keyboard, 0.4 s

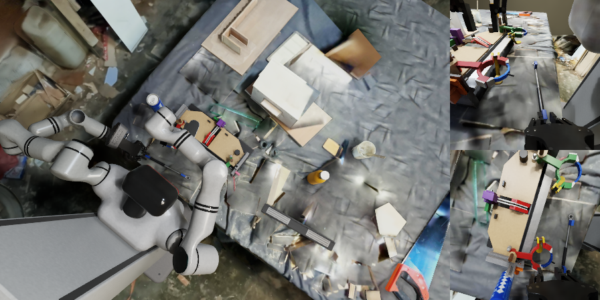R -221 1144 256, -13 99 8, -35 3 -94, 31. L -348 1290 203, 63 70 -33, -46 0 -89, 21. Camera 1321, 0 98 17, 100 0 0

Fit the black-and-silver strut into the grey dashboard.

L> d6 f7 s4
